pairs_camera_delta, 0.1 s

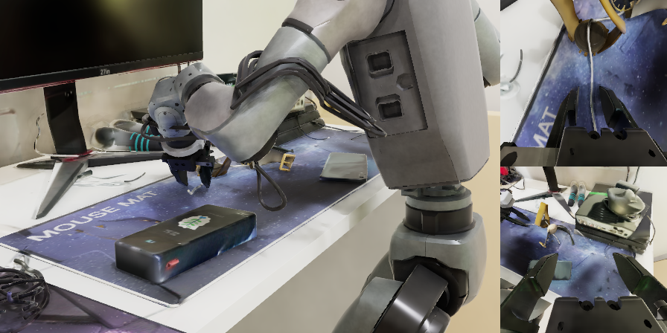R 201 -202 1090, -79 54 28, 19 -23 96, 82. L -84 24 906, 13 64 76, 97 6 -22, 30. Camera 278, 0 -96 -27

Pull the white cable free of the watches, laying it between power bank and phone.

R: position x=+0 y=+0 z=+0 | L: position x=+5 y=+6 z=+3 rotation rx=-0.5 ry=+0.3 rz=-0.7 grip=-30
